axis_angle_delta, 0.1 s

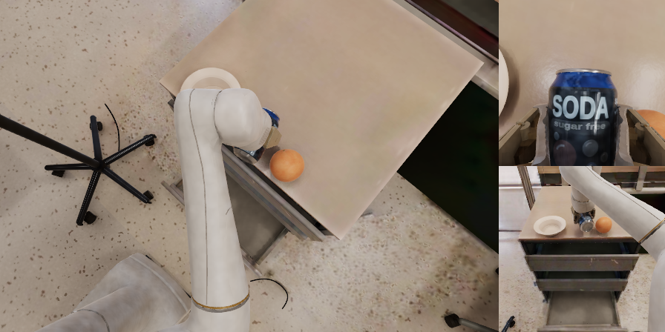R 714 -38 68, 40 -7 -92, 21 -96 16, 66. Camera 517 -170 711, 17 15 -97, 65 -76 0

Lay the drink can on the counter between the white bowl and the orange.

position: 1.1 0.2 -1.4; rotation: -0.97 0.21 0.13 0.7; gripper: 2.5
